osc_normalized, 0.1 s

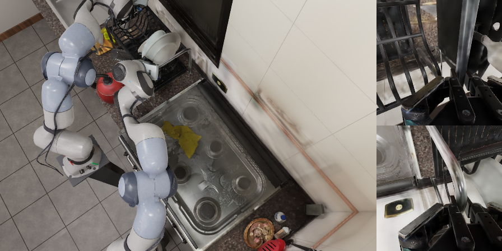R 551 380 307, 56 21 -80, 0 97 25, 17. L 676 789 287, 22 42 -88, 1 90 43, 17. Camera 277 -265 1548, 17 24 -96, 81 -59 0

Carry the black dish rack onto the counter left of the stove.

[0.000, -0.001, -0.034, 0.000, 0.000, 0.000, 1.00, 0.001, -0.001, -0.034, 0.000, 0.000, 0.000, 0.99]
